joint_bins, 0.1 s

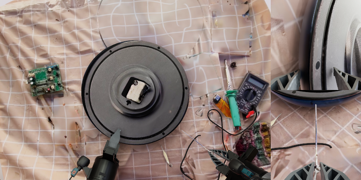R joints -95 -47 33 -60 23 -16 12, 211 -210 52, 41 50 -77, 77 -63 0, 6. L joints 96 -94 -74 -24 -85 -5 -38, 257 51 25, 79 -27 -55, 52 -19 83, 38. Camera 302 -5 741, 13 1 -99, 0 -100 -1

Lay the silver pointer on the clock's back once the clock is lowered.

127 129 131 117 132 140 119 4 130 128 128 125 128 128 130 161
